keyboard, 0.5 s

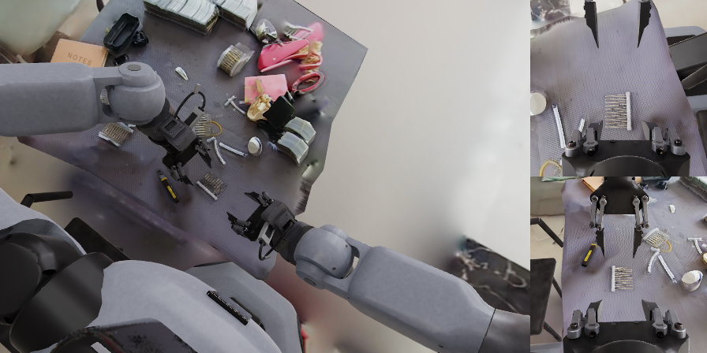R -59 896 194, -53 71 47, 67 0 75, 57. L -150 917 270, 23 95 -22, -67 -1 -74, 57. Camera 970, 0 96 28, 100 0 0

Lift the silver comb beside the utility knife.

R> a27 f25 w23 L> a16 r37 w14 k6 l7
